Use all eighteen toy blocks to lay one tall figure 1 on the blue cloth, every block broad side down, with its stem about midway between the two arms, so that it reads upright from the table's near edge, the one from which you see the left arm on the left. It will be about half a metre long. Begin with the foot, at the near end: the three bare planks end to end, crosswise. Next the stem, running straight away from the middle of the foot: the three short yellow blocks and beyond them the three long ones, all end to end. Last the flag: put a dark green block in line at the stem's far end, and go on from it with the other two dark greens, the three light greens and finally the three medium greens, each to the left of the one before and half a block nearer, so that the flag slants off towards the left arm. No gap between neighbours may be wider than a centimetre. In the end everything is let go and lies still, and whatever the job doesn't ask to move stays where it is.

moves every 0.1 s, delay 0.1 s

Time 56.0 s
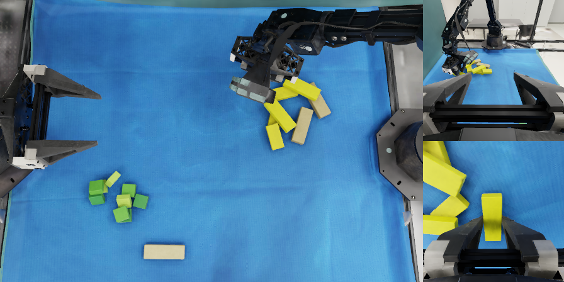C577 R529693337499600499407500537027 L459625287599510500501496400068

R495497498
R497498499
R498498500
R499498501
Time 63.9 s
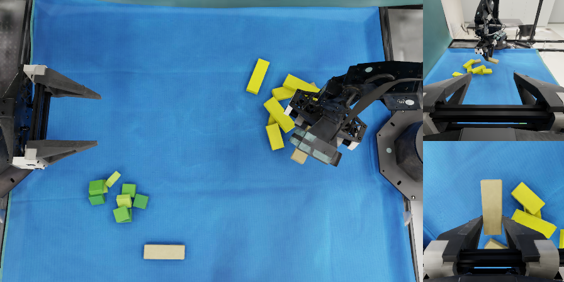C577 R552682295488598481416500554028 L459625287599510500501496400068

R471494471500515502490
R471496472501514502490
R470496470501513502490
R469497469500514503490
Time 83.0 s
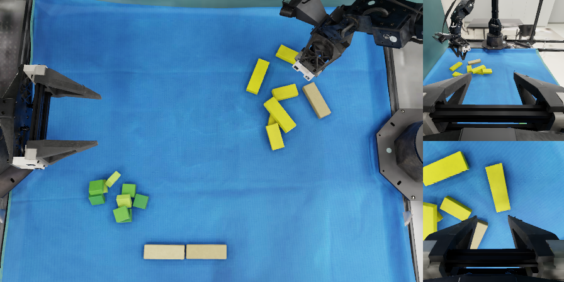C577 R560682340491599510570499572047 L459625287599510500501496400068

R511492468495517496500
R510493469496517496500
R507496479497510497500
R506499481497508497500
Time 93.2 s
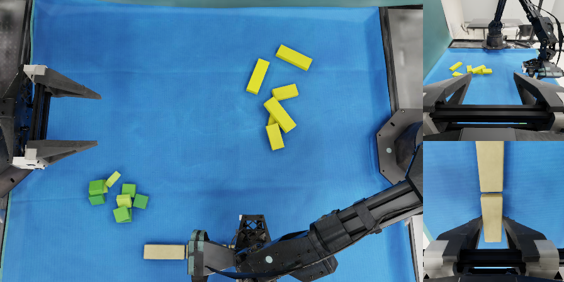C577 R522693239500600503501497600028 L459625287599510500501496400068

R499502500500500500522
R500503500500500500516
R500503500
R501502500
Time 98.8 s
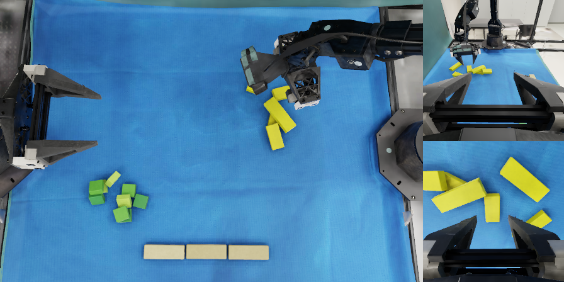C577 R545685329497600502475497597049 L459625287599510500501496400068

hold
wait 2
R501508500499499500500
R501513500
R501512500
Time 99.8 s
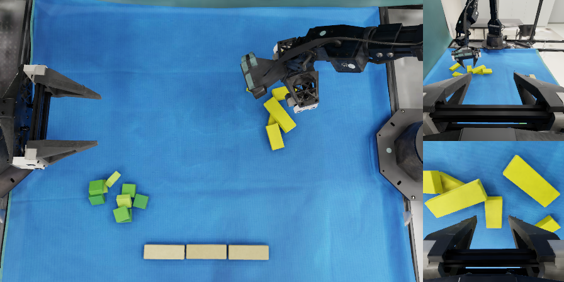C577 R546691328497600501474498597049 L459625287599510500501496400068

R499506500
R499507501
R499508500
R499506501
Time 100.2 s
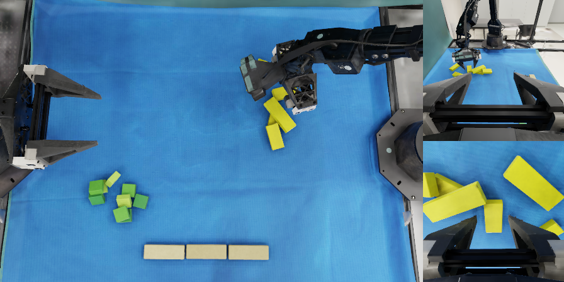C577 R545694329497600501474498597049 L459625287599510500501496400068

R499503500
hold
hold
hold
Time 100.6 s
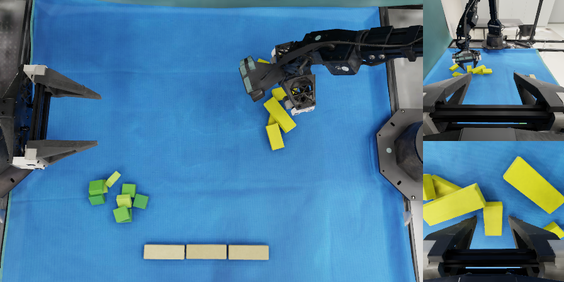C577 R545695329497600501474498597049 L459625287599510500501496400068

R500500500500500500465
R499500500500500500465
R499500500500500500477
R500500500500500500488
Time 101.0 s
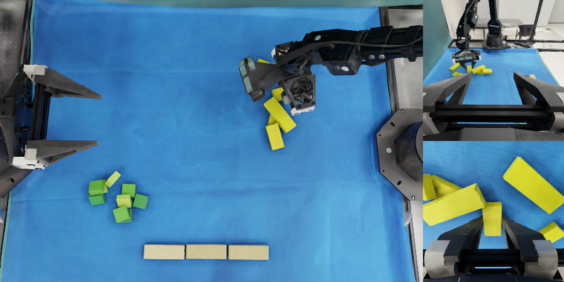C577 R545695329497600501474498597026 L459625287599510500501496400068

R500500500500500500488
R500500500500500500488
R502486498
R505473496
R500462485501492500490
R493458474501484501490
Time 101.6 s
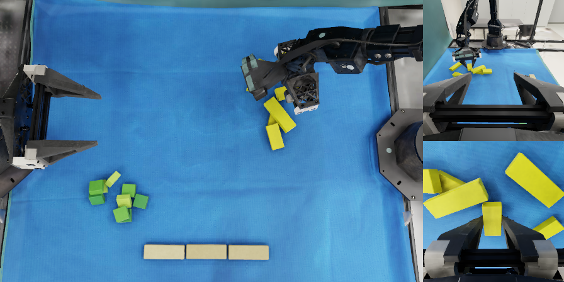C577 R547689327498600500473499596027 L459625287599510500501496400068

R484468465501480501490
R478478463501480502490
R478485468501484502490
R476489468501484502490
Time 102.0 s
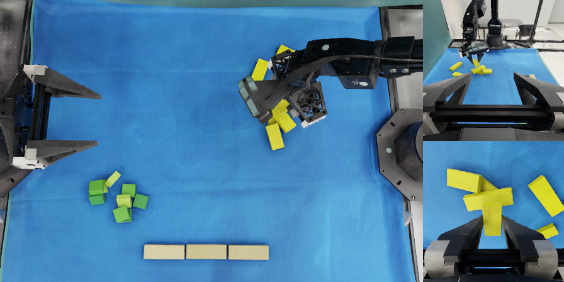C577 R541681314499600500452499588027 L459625287599510500501496400068

R474492467501484502490
R475495468500484502490
R476498467500483501490
R474499467500483501490
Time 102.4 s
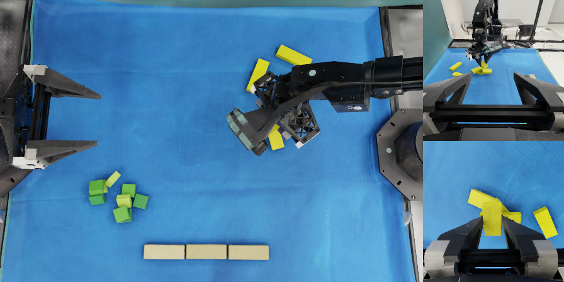C577 R534680304498600500436498577027 L459625287599510500501496400068

R475499468500484501490
R476499467500484501490
R475498465500484501490
R476498467500485501490
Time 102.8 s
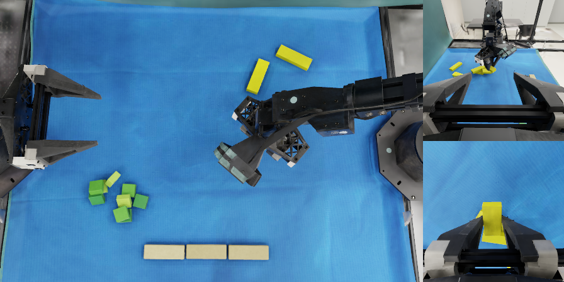C577 R526681292498600500423499564027 L459625287599510500501496400068

R475498465500484501490
R475498465500484501490
R476498467500484502490
R476498465500484502490
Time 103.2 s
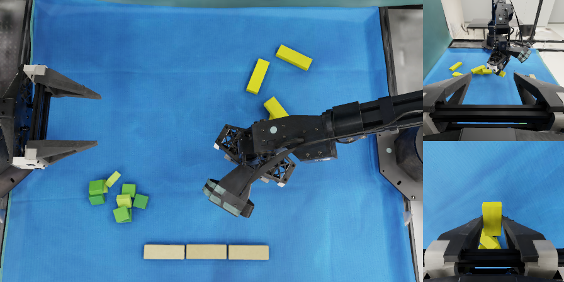C577 R519682280498600499412499548027 L459625287599510500501496400068

R474498465500484502490
R477497467500485501490
R476497465500484501490
R475498464500483501490
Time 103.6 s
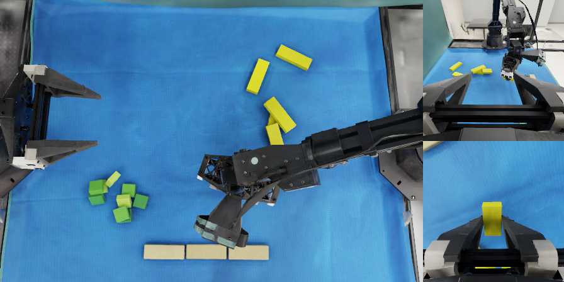C577 R511683269499600499405499531027 L459625287599510500501496400068

R476497465500484502490
R477501466500484502490
R478504469500485502490
R481505473500487501490
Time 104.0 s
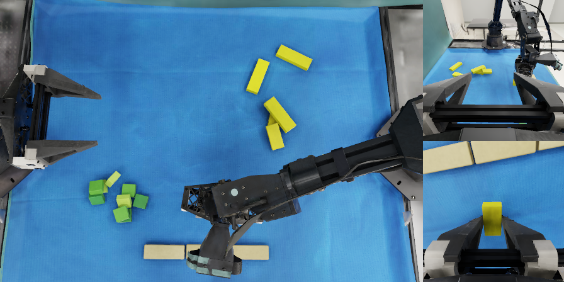C577 R504686258499600499401499512027 L459625287599510500501496400068

R484502477499490502490
R488503483499494502490
R490504488499496502490
R492503490499497502490
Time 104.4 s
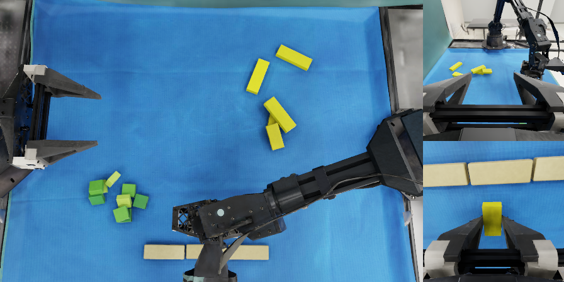C577 R501690253500600499400500504027 L459625287599510500501496400068

R493502491499498502490
R493501491
R493500491
R494500491
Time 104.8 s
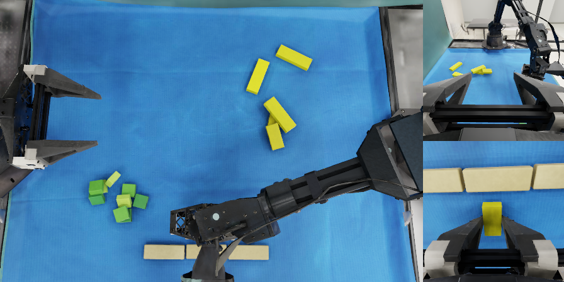C577 R500693251500600499400500503027 L459625287599510500501496400068

R494500491499498502490
R494497491499498503490
R494494492499498503490
R495493494
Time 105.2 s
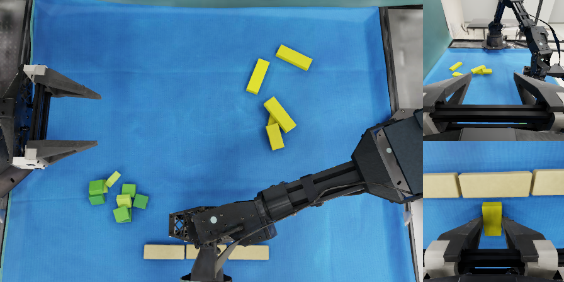C577 R499695250500600498400500502027 L459625287599510500501496400068

R496493494
R496493495
R496493495
R497493496
R498494497
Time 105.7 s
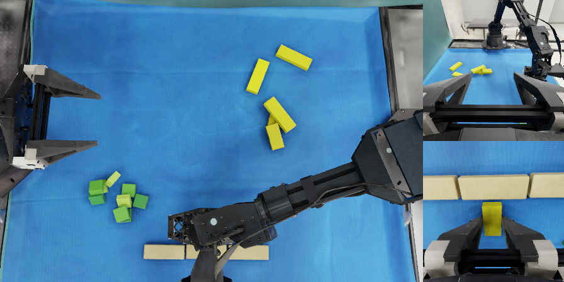C577 R499694249499600498400499501027 L459625287599510500501496400068

R498495499
R498496499
R499496500
R499497500
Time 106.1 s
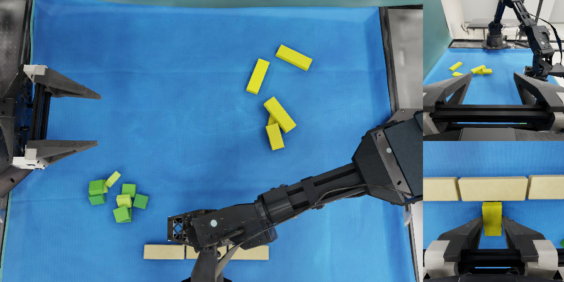C577 R498694249498600498400498501027 L459625287599510500501496400068

R500497500
R500497500
R499497501
R500500500
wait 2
R501501499
R501502497
R501503498
R501504498
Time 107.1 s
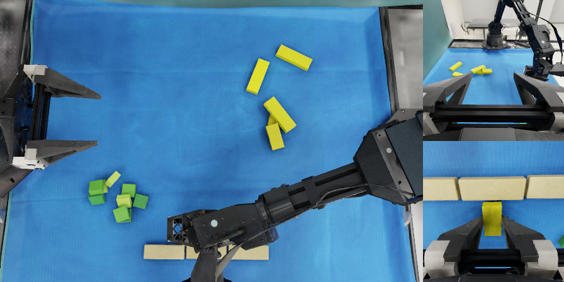C577 R498693248498600498400498500027 L459625287599510500501496400068

R501503499500501500522
R501504500500501499522
R501503500500501499516
R501503500
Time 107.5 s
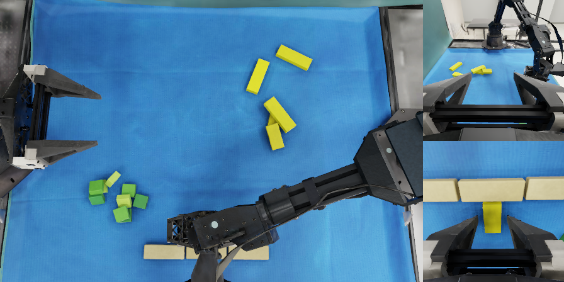C577 R498693248497600498400497500047 L459625287599510500501496400068

R501504500
R501503500
R501503500
R502490501
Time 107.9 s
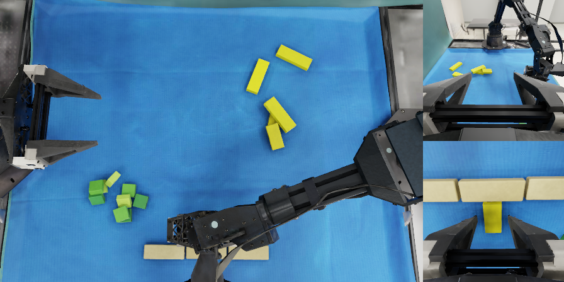C577 R498693248497600498400497501048 L459625287599510500501496400068

R503477503
R510472513501498499500
R515471523501496500500
R521475530501495499500
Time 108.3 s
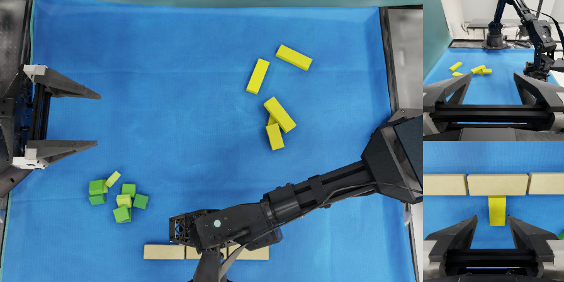C577 R501687250499600498400499498048 L459625287599510500501496400068

R525483537502495498500
R527488539502495498500
R527492538502495498500
R519495528502497499500
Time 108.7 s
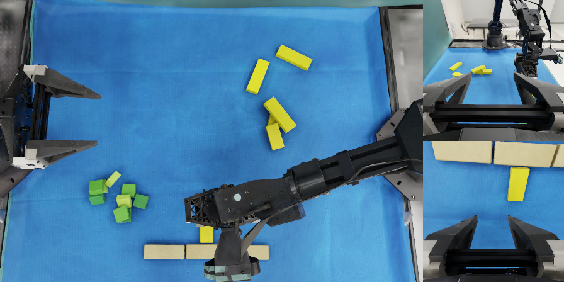C577 R510682261502600500400502492048 L459625287599510500501496400068

R520496528502496498500
R524496531502495498500
R528495535502494497500
R520497528502497498500
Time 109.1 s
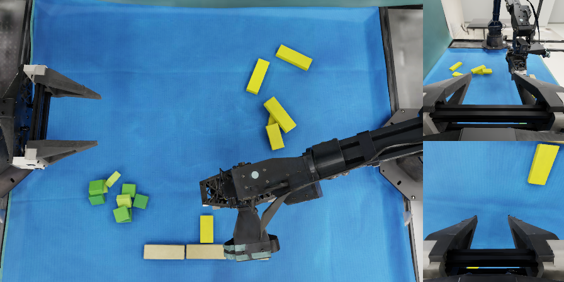C577 R517680270504600502401504486048 L459625287599510500501496400068

R521498528502497498500
R525498531502495497500
R529496535502494497500
R522498528502496497500
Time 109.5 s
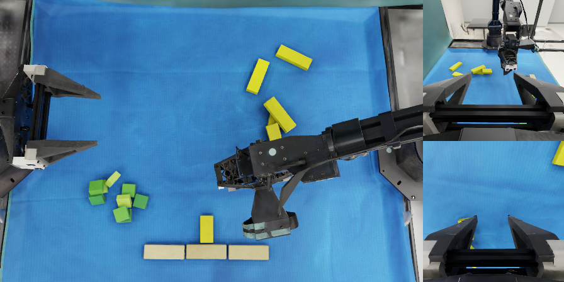C577 R524678279505600503402506482048 L459625287599510500501496400068

R522500528502496497500
R524503527502495497500
R525503529502496497500
R522503527501497497500
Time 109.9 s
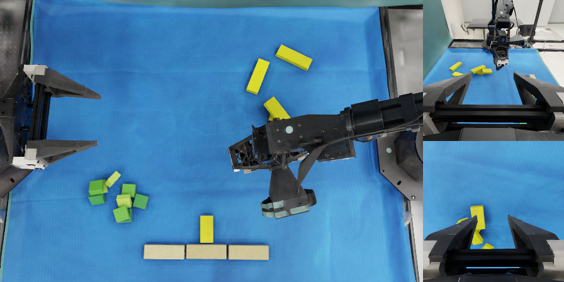C577 R530678287507600505403508477048 L459625287599510500501496400068

R516503518501498497500
R512508512501498498500
R511514509501498497500
R509515508501498497500
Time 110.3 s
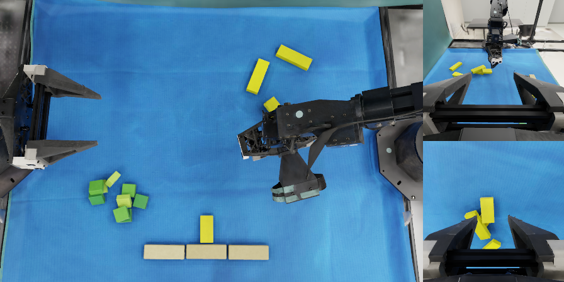C577 R533679291507600506403508475048 L459625287599510500501496400068

R509514507501498497500
R509515507501499497500
R509516506500499497500
R509516506500499497500
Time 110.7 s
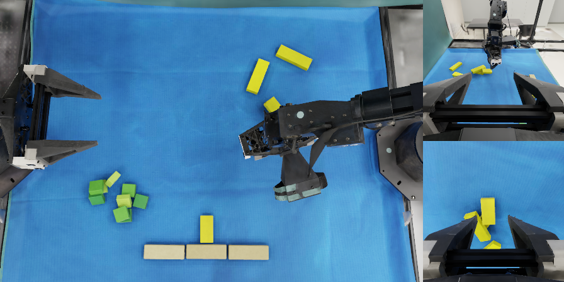C577 R534681292506600506404508474048 L459625287599510500501496400068

R510516507500499496500
R509513506501499496500
R508510505501499496500
R508509504501499497500
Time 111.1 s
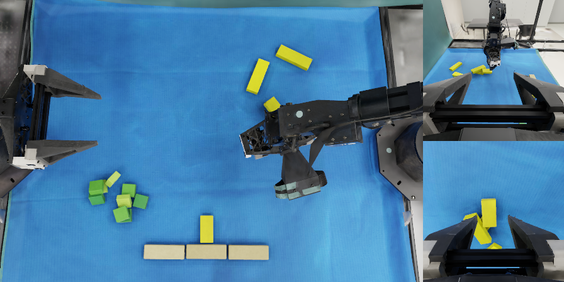C577 R534683293507600506404508474048 L459625287599510500501496400068

R508509503500499497500
R508508503500500496500
R507507503500500496500
R506506502500500497500
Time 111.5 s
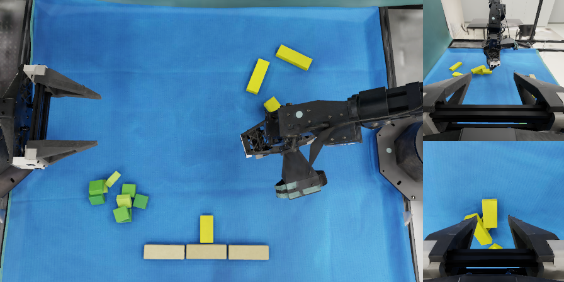C577 R535684294508599507404510474048 L459625287599510500501496400068

R504503501
R502502501
R501502501
hold
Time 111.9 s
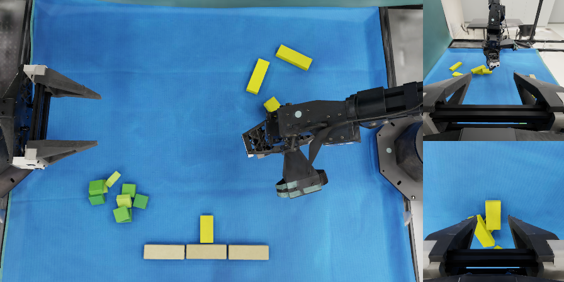C577 R536685294510599507404511474048 L459625287599510500501496400068

hold
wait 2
R501506500
R502511501501499501500
R502510501
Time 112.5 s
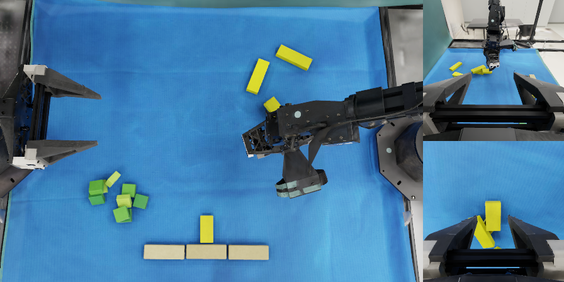C577 R536687294509599507404511473048 L459625287599510500501496400068

R501509501
R501509500
R501509501
R501509501
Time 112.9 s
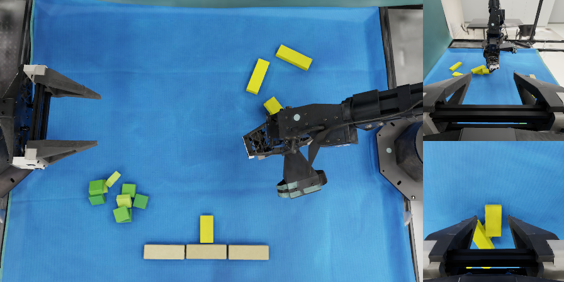C577 R537690294509599507404510472048 L459625287599510500501496400068

R501506500
R500506501
R500507501
R501506501
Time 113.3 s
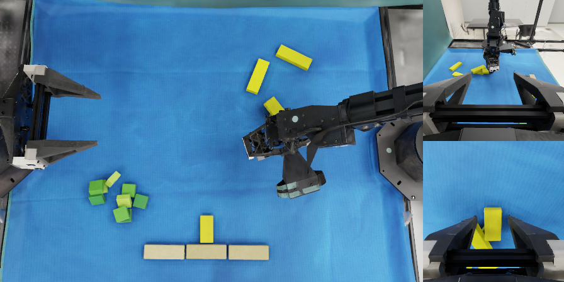C577 R537692295509599507405510472048 L459625287599510500501496400068

R500503501
hold
hold
hold
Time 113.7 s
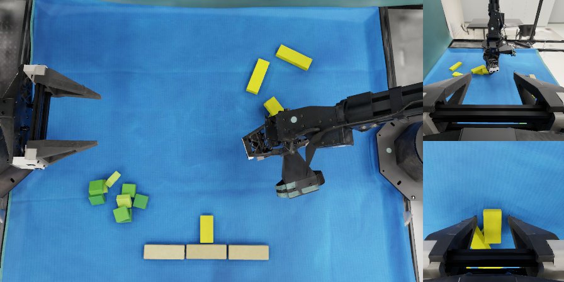C577 R537693295509599507404510472048 L459625287599510500501496400068

hold
R500500500500501500466
R500500500500501500466
R500500500500501500478
R500500500500500500488
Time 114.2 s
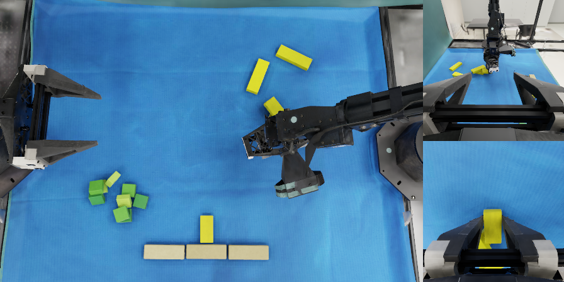C577 R537693295509599507404510473027 L459625287599510500501496400068

R500500500500500500488
R500500500500500500488
R499489500
R499477500
R486469488497503502490
R471466477494505504490
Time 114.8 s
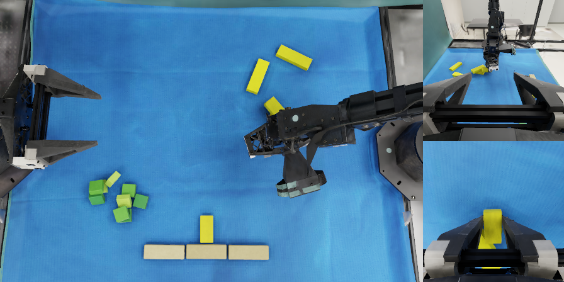C577 R537689295511599507404512475027 L459625287599510500501496400068

R464476470493506504490
R463485466493506504490
R466493468493505504490
R466495468493505504490
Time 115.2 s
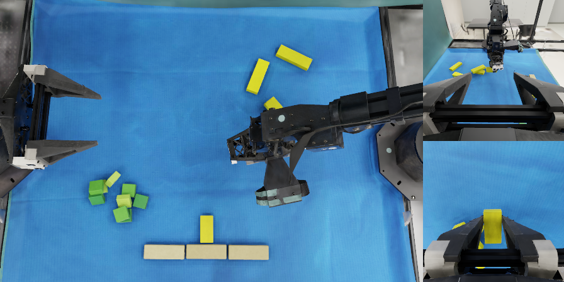C577 R526683286507600498402507483027 L459625287599510500501496400068

R465496467493506503490
R466495468493506503490
R466495467493505504490
R466495466493505504490
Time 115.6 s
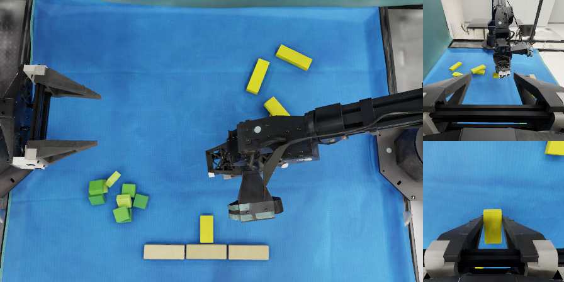C577 R515683277505599490401504491027 L459625287599510500501496400068

R466495467493505504490
R469501468493505503490
R472504471493505504490
R475505473494504504490
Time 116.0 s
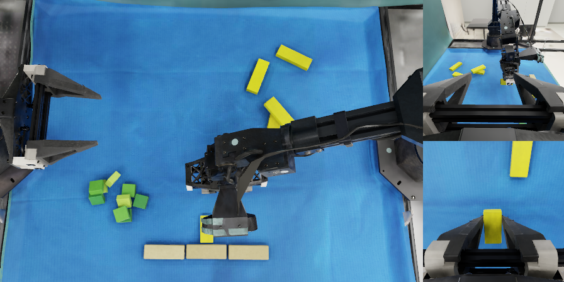C577 R506686269502599483400502498027 L459625287599510500501496400068

R478502477495503504490
R484498483497502503490
R489500486498501503490
R491502488498500503490
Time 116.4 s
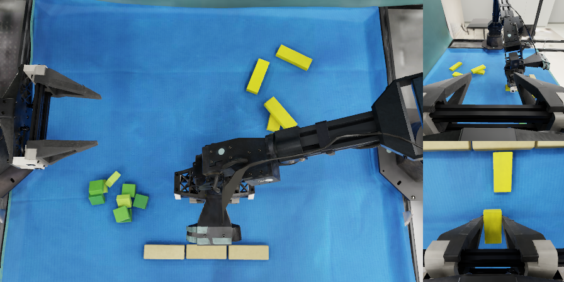C577 R501689265500598480400500501026 L459625287599510500501496400068

R491503488498500503490
R492501488
R492500489
R492500489
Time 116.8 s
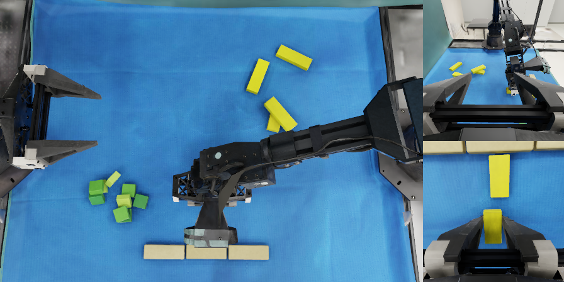C577 R501692264500598479400500502026 L459625287599510500501496400068

R492500489
R492499490
R493496491
R494493492
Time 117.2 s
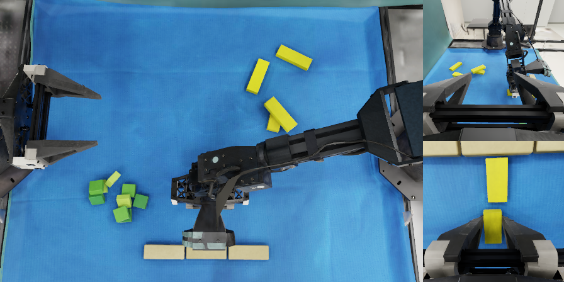C577 R500694263500598479400500502026 L459625287599510500501496400068

R494493492
R495493492
R496494493
R498496496
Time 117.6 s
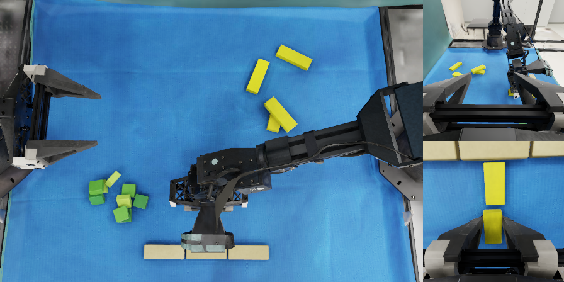C577 R499693261499598479400499501026 L459625287599510500501496400068

R498496499
R499497501
R499497501
R499497500
R499497501
R499497500
R499497501
R499498500
R499498501
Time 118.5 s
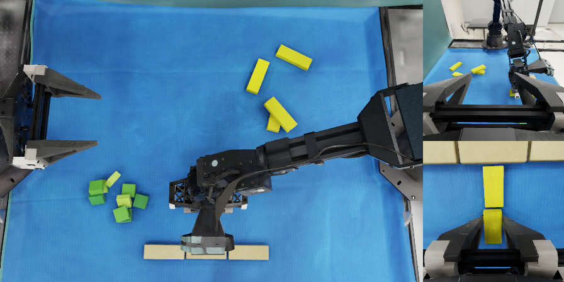C577 R499693261498598478400498501026 L459625287599510500501496400068

hold
hold
hold
hold
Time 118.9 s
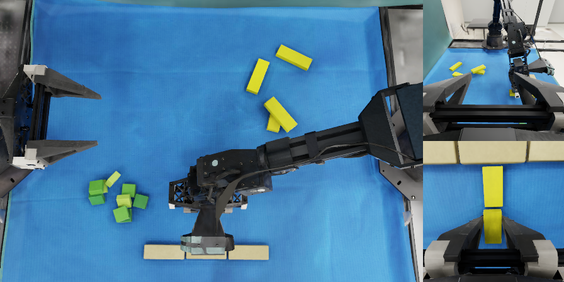C577 R498692261498598478400498501026 L459625287599510500501496400068

hold
R500503499
R499506499
R500505498500500500522
R501505499500500499522
R502505499500500499516
R502505499
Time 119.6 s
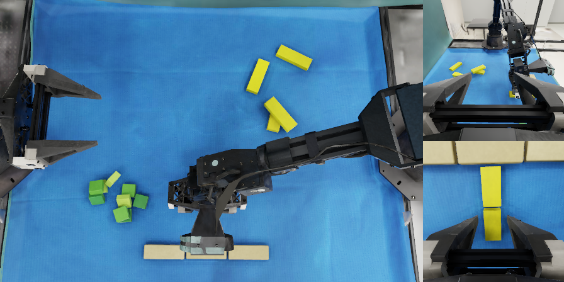C577 R498692261497598478400497502047 L459625287599510500501496400068

R502505499
R502505498
R502505499
R503493501
R503481503
R514472516504494500500
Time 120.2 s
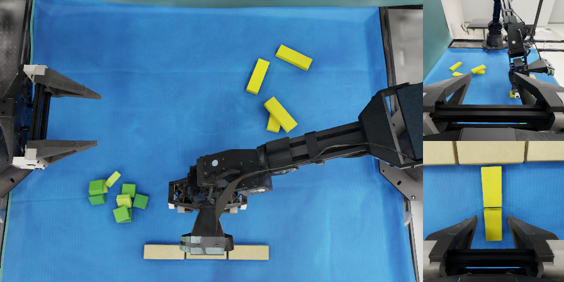C577 R499692261499598478400499502047 L459625287599510500501496400068

R522464530507489503500
R529472536509486503494
R529483538509487503494
R529490535508488502500
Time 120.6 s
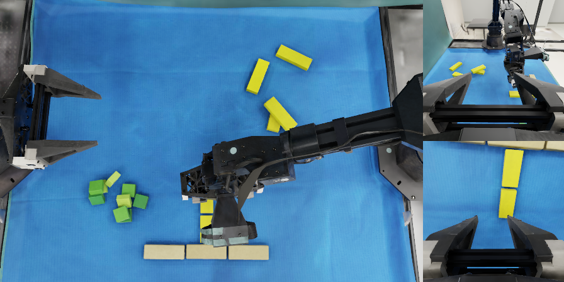C577 R507682270498599486401496487042 L459625287599510500501496400068

R529493535508488502500
R529493534508488502500
R529493533508488502500
R530494534509488501500
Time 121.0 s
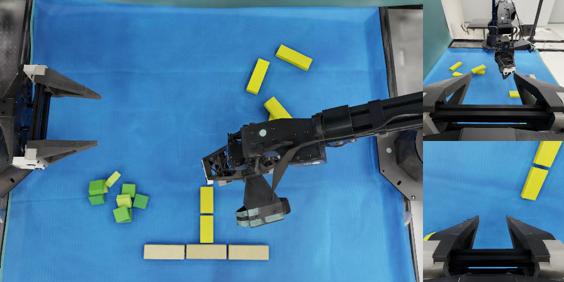C577 R517679280497600494404495473042 L459625287599510500501496400068

R530494534509487501500
R530496534509487501500
R530496534508488501500
R530496534508488501500
